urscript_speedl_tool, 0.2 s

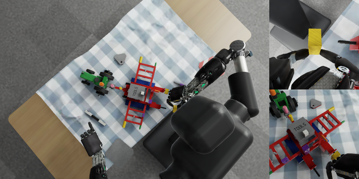R 215 1023 18, 5 88 -48, -98 14 15, 16, tips 17 30 144, 0 73 138, -2 40 81, -17 39 79, -33 39 78. L -215 960 -84, -24 71 66, -7 -69 72, 45, tips 7 19 147, 22 86 138, 14 40 79, 28 40 75, 44 41 72. Camera 1104, 0 99 10, 100 0 0

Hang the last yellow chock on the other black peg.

speedl(in_tool([-0.001, 0.016, 0.015, -0.05, -0.21, 0.04]), a=5) # right
rq_move(255) # right
set_thumb([0.000, 0.000, 0.000]) # right
set_index([0.000, 0.000, 0.000]) # right
set_middle([0.000, 0.000, 0.000]) # right
set_ring([0.000, 0.000, 0.000]) # right
set_little([0.000, 0.000, 0.000]) # right
speedl(in_tool([0.000, 0.000, 0.000, 0.00, 0.00, 0.00]), a=5) # left
rq_move(128) # left
set_thumb([0.000, 0.000, 0.000]) # left
set_index([0.000, 0.000, 0.000]) # left
set_middle([0.000, 0.000, 0.000]) # left
set_ring([0.000, 0.000, 0.000]) # left
set_little([0.000, 0.000, 0.000]) # left
